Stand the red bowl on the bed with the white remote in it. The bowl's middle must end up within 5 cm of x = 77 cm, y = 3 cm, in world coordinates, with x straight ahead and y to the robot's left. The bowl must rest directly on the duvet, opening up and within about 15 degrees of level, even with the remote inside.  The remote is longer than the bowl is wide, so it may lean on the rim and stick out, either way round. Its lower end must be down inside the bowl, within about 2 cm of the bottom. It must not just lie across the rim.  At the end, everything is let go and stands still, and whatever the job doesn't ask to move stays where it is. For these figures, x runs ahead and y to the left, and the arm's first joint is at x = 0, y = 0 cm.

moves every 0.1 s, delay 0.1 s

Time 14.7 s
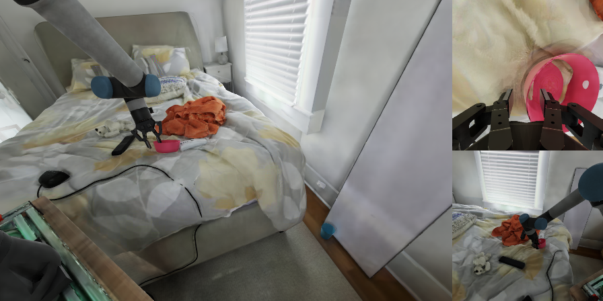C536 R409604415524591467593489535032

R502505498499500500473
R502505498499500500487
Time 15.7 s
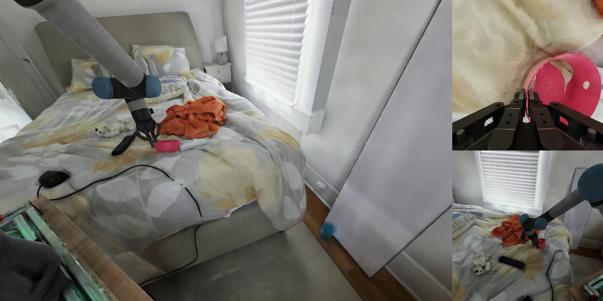C536 R410605415524591466593489536004

R500481500
R500470501
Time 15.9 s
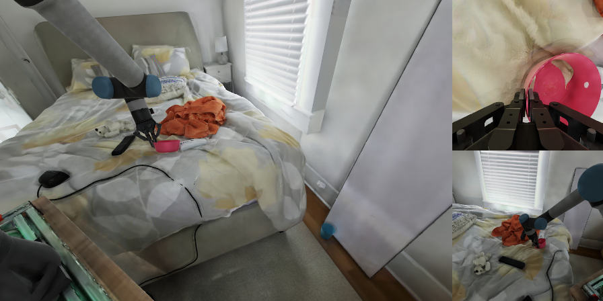C536 R410604415524591466593489536004

R500463502
R500459502
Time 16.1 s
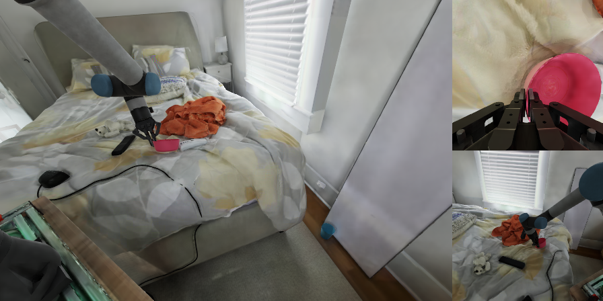C536 R410602414524591465593489536004

R500464503
R500470503
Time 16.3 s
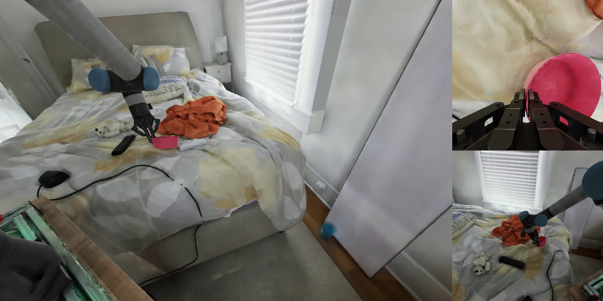C536 R410597414524591465593489536004

R500478503
R500485503
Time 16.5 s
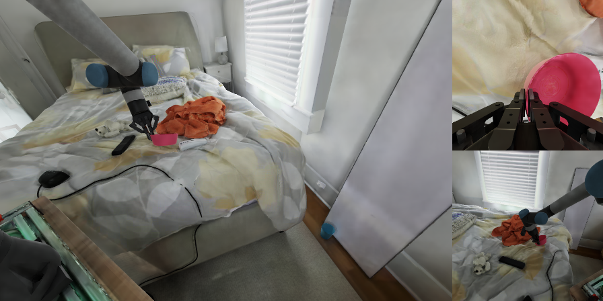C536 R410594414524591465593489536004

R500490503
R500493502
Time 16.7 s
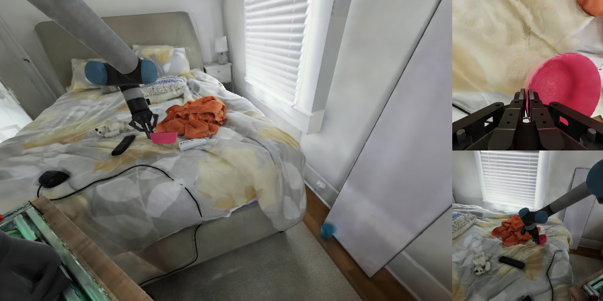C536 R410593414524591465593489536004

R500495502
R500497502
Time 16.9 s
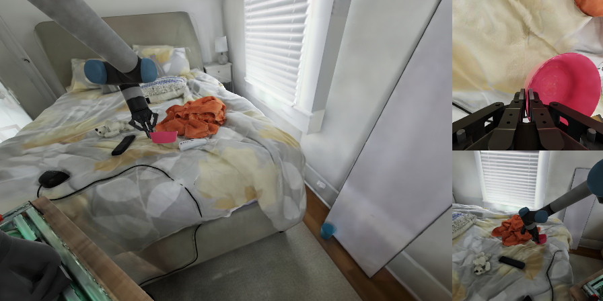C536 R410592415524591465593489536004

hold
hold
